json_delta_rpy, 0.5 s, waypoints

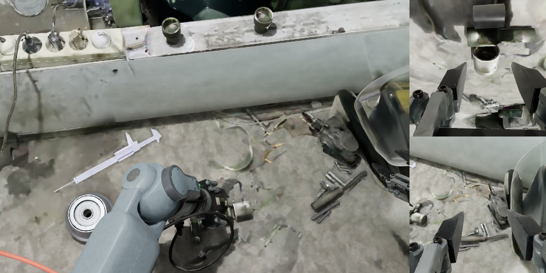R 350 -299 290, 67 25 -70, 35 -94 0, 49. L 371 -31 55, 2 -49 -87, 100 4 1, 48. Camera 111 70 1201, 35 -7 -93, -19 -98 0

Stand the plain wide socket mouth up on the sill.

{"right": {"position": {"x": 0.1, "y": -0.1, "z": 0.1}}, "left": {"position": {"x": 0.2, "y": -21.9, "z": -39.9}, "rotation": {"roll": 0.6, "pitch": 0.1, "yaw": 0.5}}}
